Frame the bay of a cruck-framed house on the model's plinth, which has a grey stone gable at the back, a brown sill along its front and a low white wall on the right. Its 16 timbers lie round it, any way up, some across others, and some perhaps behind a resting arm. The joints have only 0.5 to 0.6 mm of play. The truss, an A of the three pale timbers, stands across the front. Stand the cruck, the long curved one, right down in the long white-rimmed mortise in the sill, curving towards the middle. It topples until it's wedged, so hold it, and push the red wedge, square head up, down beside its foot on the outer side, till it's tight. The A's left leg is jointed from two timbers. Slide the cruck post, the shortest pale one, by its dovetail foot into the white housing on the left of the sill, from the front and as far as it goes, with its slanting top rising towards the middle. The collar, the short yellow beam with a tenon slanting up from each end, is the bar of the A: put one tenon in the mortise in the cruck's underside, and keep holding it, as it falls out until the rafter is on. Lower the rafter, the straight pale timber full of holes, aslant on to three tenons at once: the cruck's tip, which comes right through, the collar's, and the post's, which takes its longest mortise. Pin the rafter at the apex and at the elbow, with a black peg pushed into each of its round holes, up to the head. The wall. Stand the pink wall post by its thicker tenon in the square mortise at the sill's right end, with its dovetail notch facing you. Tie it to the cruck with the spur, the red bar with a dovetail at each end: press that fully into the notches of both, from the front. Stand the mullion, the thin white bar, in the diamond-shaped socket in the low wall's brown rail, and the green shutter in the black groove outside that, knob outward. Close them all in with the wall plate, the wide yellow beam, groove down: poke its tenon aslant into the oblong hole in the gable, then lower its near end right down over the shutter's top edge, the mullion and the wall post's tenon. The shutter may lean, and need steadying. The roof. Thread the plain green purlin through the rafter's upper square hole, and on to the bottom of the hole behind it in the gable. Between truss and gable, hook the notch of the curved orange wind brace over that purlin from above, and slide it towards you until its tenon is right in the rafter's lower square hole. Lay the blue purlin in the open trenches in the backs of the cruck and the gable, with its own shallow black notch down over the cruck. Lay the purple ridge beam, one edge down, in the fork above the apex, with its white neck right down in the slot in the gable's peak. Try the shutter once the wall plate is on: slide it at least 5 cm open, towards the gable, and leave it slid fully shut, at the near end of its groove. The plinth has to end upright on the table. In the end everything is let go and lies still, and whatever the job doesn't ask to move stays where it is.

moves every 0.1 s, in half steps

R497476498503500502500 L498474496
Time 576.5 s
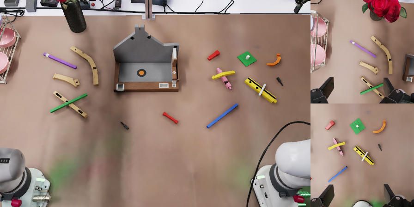C564 R638667427496599488600504499088e631616319 L369670448500600508599499512087e365619325

R496450495505500503500 L498448492
R486444484507500507500 L492436476498502499500
R479442470510498511500 L487430461498506499500
R463470451511498512500 L477452438498512496500
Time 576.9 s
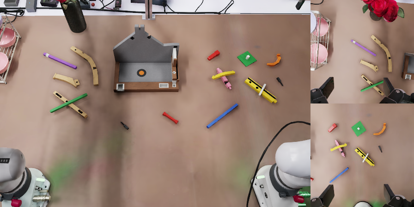C564 R637661427495599491600505499088e631616318 L369664446500600507599499511087e365619324

R451494431510498514500 L471474418497518493500
R457508433510498511500 L475490423495516492500
R453530428510498511500 L476510410496518491500
R448544425511498509500 L479524402496518488500
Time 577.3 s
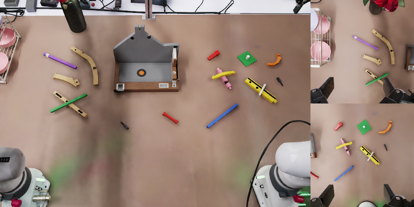C564 R632662420491599494600509499088e630614308 L364662437502600505600498503087e365617317

R441556421512498510500 L480532393497520486500
R451546431511498509500 L484526412500514488500
R452550430511498509500 L482530416503514488500
R452552430511498509500 L485534415506514487500
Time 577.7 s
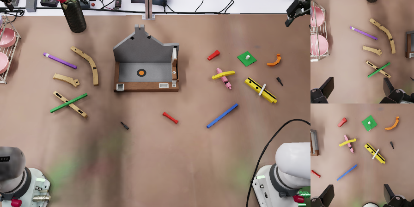C564 R627670413488599496599512500088e628614297 L360667426506600502600494495087e365614307

R446560428512498510500 L484540409507516485500
R454550438511498509500 L487532423506512487500
R456554439514498509500 L487536423507512488500
R456560442514498509500 L488540422509514486500
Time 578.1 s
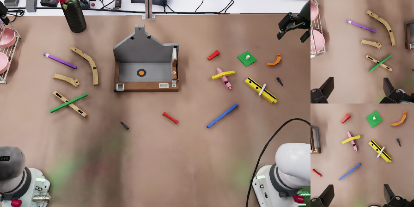C564 R621678406486599499599514501088e626614287 L357673416511599501599489489087e365614297

R455570441514498511500 L486548418510514485500
R462556448512498510500 L489540431509512486500
R470562458512498510500 L490546433510510488500
R475566465515498510500 L493552436510510488500
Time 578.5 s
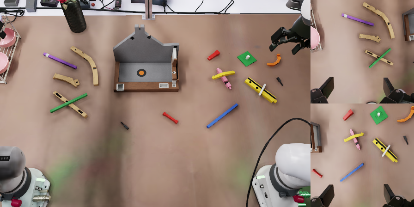C564 R617689401483599502599517501088e625616279 L353680407515599501597485483087e365614289

R476572471515498510500 L495556440510508488500
R478560475514498509500 L497548448509506489500
R482534477512498507500 L501544461510504492500
R483510482510498506500 L505538473509502494500
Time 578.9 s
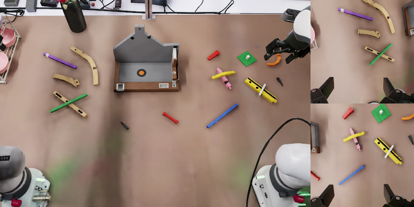C564 R616699399481598505598519501088e625617276 L351688400518598501596482480087e366614283

R485492486508498505500 L507534481509502494500
R485488490508496505500 L507528485508502495500
R485488490507496507500 L506522487508502495500
R485488490507498507500 L505516489508500495500
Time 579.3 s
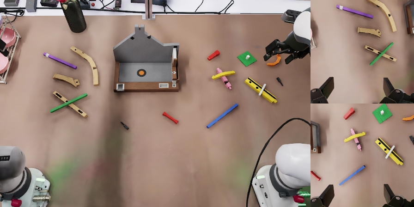C564 R616699398480598506598520502088e625617275 L352694399518598501596482479087e366614282

R488490490507498504500 L505512489508500495500
R494494491 L505510489508500495500
R497498493 L505510489508500495500
L505508489508500495500
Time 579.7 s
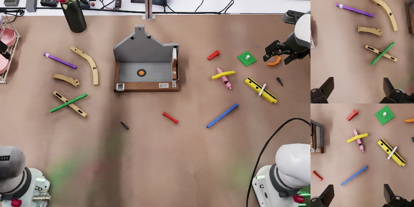C564 R614697397479597509598521504088e625618271 L351697398518598501596482480087e366614282

L505502492508502495500
R502502504 L505498492509502494500
R500500504 L504494493509500494500
R500500504 L506492494508500495500
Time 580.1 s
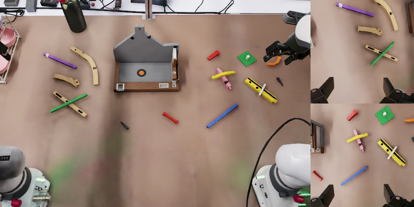C564 R615697397479597509598521504088e625619271 L351698398519598501596482479087e366615282

R500500504 L506490494508500495500
R500500504 L506490494508500495500
R500500504 L504492493507500497500
R500500504 L501496494
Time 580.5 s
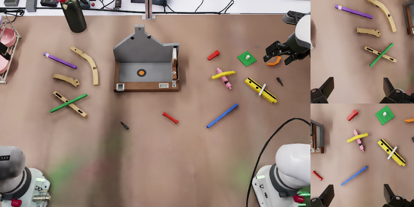C564 R615697397479597509598521504088e625619271 L352697398520598504596481479087e366615280

R500500504 L502498497
R500500504
R500500504
R500500504 L500502504
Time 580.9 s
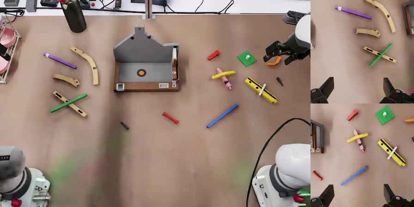C564 R615698397479597509598521504088e625619271 L352697397520598505596481479087e366615278

R500500504 L500502504
R500500504
R500500504
hold
hold
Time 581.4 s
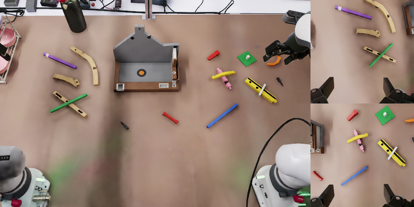C564 R615698397479597509598521504088e625618272 L352697397520598505596481479087e366615278

hold
hold
hold
hold
hold
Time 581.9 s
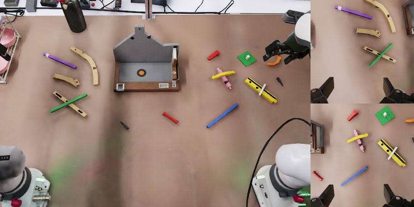C564 R615698398478597509598521504088e625618272 L352697397521598505596481479087e366615278

hold
hold
L501496503
L501496503
L501496503
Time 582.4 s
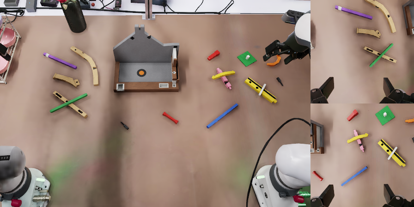C564 R615698398478597509598521504088e625618272 L352697397520598505596481479087e366615279

hold
hold
hold
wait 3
R498476503
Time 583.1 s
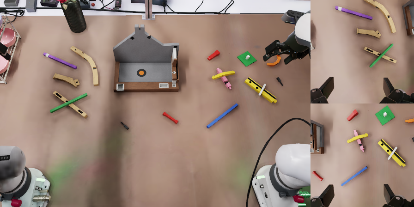C564 R615697398478597509598521504088e625618272 L352697398520598505596481479087e366615279

R497452508
R491452525497504501500
R488460542497508501500
R482494562489518503460
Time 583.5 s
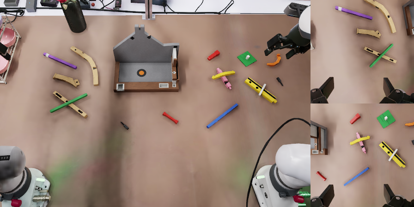C564 R613691400478597510598522503088e625618274 L352697398520598505596481479087e366615279

R476524579483526504460
R476540584481528504460
R472552593481530504472
R473556599482532505488
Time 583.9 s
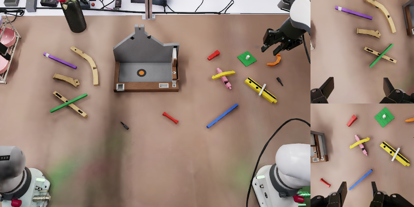C564 R610695409478597504597523490045e626615286 L352697398520598505596481479087e366615279

R474558602485532505500
R481546583488526504500
R482546581489528503500
R483548584489530503500
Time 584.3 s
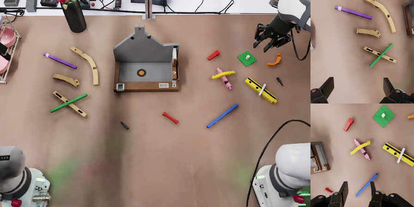C564 R606703419477597500595523477043e627614301 L352697398520598505596481479087e366615279

R480552589489532503500
R485546576490526501500
R486552579490526501500
R486556583488528500500
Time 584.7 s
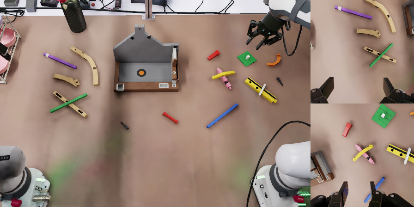C564 R603709428475597497591522464043e627615313 L352697398520598505596481479087e366615279

R485562588488530500500
R490552576489524498500
R490558579490524496500
R491560582490526494500
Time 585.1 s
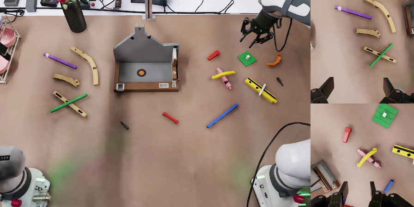C564 R599717437473596494585521452043e628618326 L352697398520598505596481479087e366615279

R490566588488528493500
R493556576491522492500
R489562578491522492500
R488566580490524489500
